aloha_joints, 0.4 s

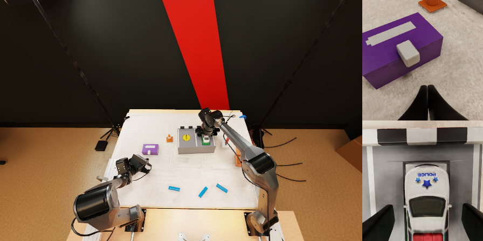R joints 27 116 -103 68 5 15, 440 -80 111, 24 2 -97, 7 -100 -1, 67. L joints 21 85 -14 -16 38 30, 298 287 34, 70 -41 -58, -50 -87 1, 0. Camera -68 43 876, 63 4 -77, 2 -100 -3
[0.359, 1.490, -0.249, -0.275, 0.668, 0.532, 0.00, 0.478, 2.032, -1.799, 1.194, 0.093, 0.262, 0.68]

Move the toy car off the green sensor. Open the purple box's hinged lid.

[0.347, 1.532, -0.266, -0.307, 0.663, 0.520, 0.00, 0.478, 2.032, -1.799, 1.194, 0.093, 0.262, 0.28]
